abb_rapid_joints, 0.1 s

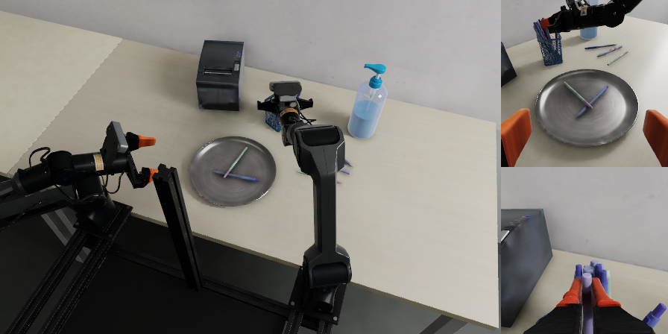R joints 19 128 -71 1 -38 3, 523 -29 138, 88 44 -19, 44 -90 -3, 9. L joints -45 6 -5 1 23 -1, 127 177 190, 68 -66 -31, -70 -71 -3, 98. Camera -398 -278 1019, 56 21 -80, 36 -93 0
T_ROB_R: MoveAbsJ [18.6,127.6,-71.0,1.3,-37.7,3.4], vmax, fine, tool0;
T_ROB_R: g_MoveTo 9.0;
T_ROB_L: MoveAbsJ [-45.2,5.6,-5.4,0.7,23.0,-1.0], vmax, fine, tool0;
T_ROB_L: g_MoveTo 98.5;

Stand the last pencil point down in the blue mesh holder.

T_ROB_R: MoveAbsJ [18.2,127.6,-71.0,-0.1,-37.7,4.3], vmax, fine, tool0;
T_ROB_R: g_MoveTo 24.0;
T_ROB_L: g_MoveTo 99.8;
